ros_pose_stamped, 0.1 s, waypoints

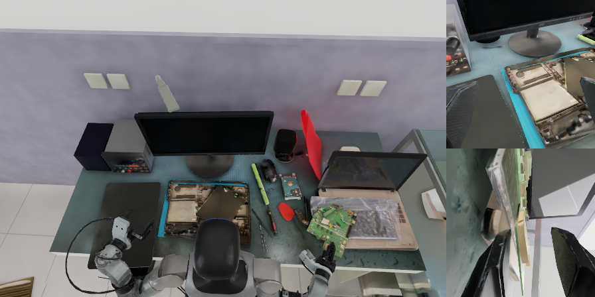R 132 -404 57, 89 -45 -13, 11 -7 99, 32. L 166 286 200, 90 -35 -25, -36 -93 1, 82. Camera -140 -21 1087, 56 3 -83, 5 -100 -1
right_pose: {position: {x: 0.1321, y: -0.4038, z: 0.0574}, orientation: {x: 0.642, y: 0.391, z: 0.349, w: 0.560}}
right_gripper: {position: 0.0322}
left_pose: {position: {x: 0.1655, y: 0.2864, z: 0.2000}, orientation: {x: 0.777, y: -0.141, z: 0.603, w: 0.113}}
left_gripper: {position: 0.0822}

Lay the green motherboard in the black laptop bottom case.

right_pose: {position: {x: 0.1351, y: -0.4035, z: 0.0592}, orientation: {x: 0.640, y: 0.392, z: 0.348, w: 0.562}}
right_gripper: {position: 0.0000}
